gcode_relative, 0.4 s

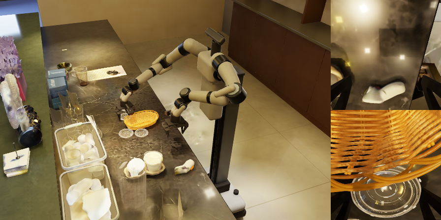R 500 -232 17, 0 0 -100, 98 20 0, 83. L 309 198 139, 2 3 -100, -100 -4 -2, 89. Camera 831 1502 1261, -28 -78 -56, -94 34 0

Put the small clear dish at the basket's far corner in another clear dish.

T1 G91 G1 X1.6 Y-9.5 Z22.3 A-0.1 B0.2 C0.0 S80.4
